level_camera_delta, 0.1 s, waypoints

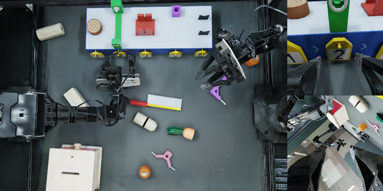R 123 662 93, -83 31 -47, 51 76 -40, 43. L -137 842 210, -1 31 95, 100 0 1, 61. Camera 868, -6 99 8, 100 6 0

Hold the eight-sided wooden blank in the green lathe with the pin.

R540480540545444489500 L500470470501502500501
